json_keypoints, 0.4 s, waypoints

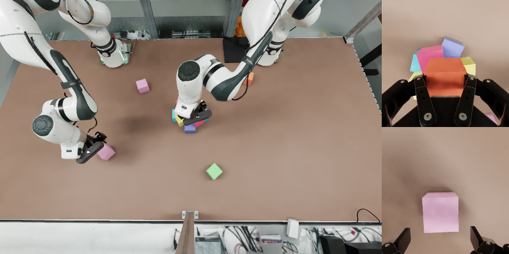R 650 -481 87, 1 -2 -100, 73 -68 2, 88. L 506 20 174, 1 1 -100, 34 -94 -1, 57. Camera 830 28 935, -33 -2 -94, 0 100 -2
{"right": {"points": [648.4, -478.6, 207.1, 610.7, -443.7, 86.0, 689.4, -517.6, 88.3]}, "left": {"points": [505.0, 18.4, 294.3, 518.8, -15.9, 173.9, 492.4, 56.2, 174.8]}}

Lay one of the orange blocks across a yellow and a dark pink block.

{"right": {"points": [651.2, -479.2, 205.0, 611.8, -442.6, 84.9, 690.7, -516.4, 85.1]}, "left": {"points": [510.6, 14.3, 290.8, 516.9, -2.7, 170.8, 504.4, 31.3, 170.8]}}
